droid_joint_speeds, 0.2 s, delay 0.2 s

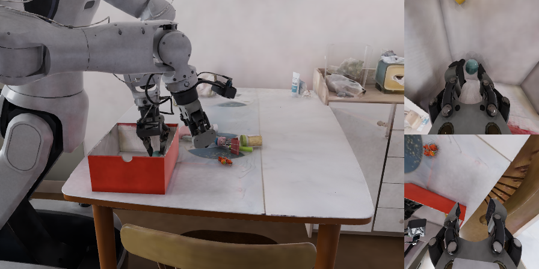R joints -32 -37 27 -99 -25 12 70, 457 -230 153, 27 15 -95, 50 -87 0, 61. L joints 21 -81 18 -89 39 6 -59, 298 -42 30, 17 -14 -97, -98 -6 -17, 26. Camera 562 -1132 512, -11 93 -36, 99 11 0

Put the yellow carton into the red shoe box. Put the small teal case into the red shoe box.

[0.02, 0.01, -0.03, 0.00, 0.01, 0.00, -0.01, 0.49, 0.00, 0.03, 0.00, -0.03, 0.02, 0.00, 0.05, 0.69]
